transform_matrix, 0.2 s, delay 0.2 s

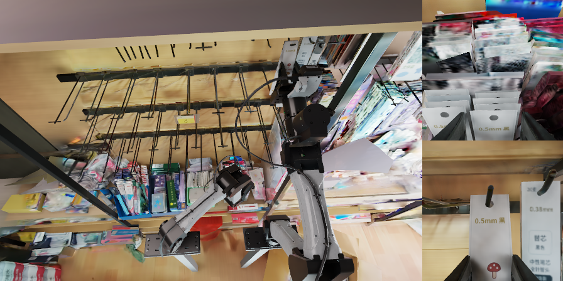R 318 -192 1044, 92 1 38, 1 -100 0, 33. L 374 -100 245, 84 3 -54, 3 -100 0, 43. Camera -159 31 1420, 56 -1 -83, -6 -100 -2
right matrix: -0.384 0.010 0.923 0.318 0.000 -1.000 0.011 -0.192 0.923 0.004 0.384 1.044; gripper: 0.033
left matrix: 0.536 0.030 0.844 0.374 0.015 -1.000 0.026 -0.100 0.844 -0.002 -0.536 0.245; gripper: 0.043

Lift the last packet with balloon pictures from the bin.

right matrix: -0.382 0.008 0.924 0.319 0.001 -1.000 0.010 -0.191 0.924 0.004 0.382 1.043; gripper: 0.028
left matrix: 0.535 0.031 0.845 0.374 0.017 -1.000 0.026 -0.100 0.845 0.000 -0.535 0.245; gripper: 0.042
